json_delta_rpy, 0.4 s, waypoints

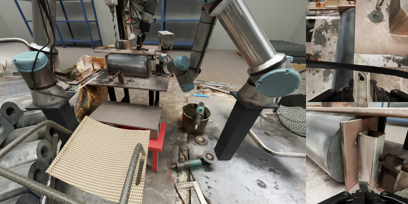R 296 -16 45, 77 44 -47, 50 -87 0, 1. L 385 98 201, 5 34 -94, 98 -20 -2, 31. Camera -557 5 368, 83 -1 -56, -1 -100 0

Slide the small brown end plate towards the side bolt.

{"right": {"position": {"x": 0.1, "y": 0.0, "z": 0.0}, "rotation": {"roll": 0.0, "pitch": 0.0, "yaw": -0.1}, "grip": 0.00}, "left": {"position": {"x": 12.2, "y": -5.4, "z": -5.0}, "rotation": {"roll": -0.4, "pitch": -0.2, "yaw": 0.0}, "grip": 0.00}}
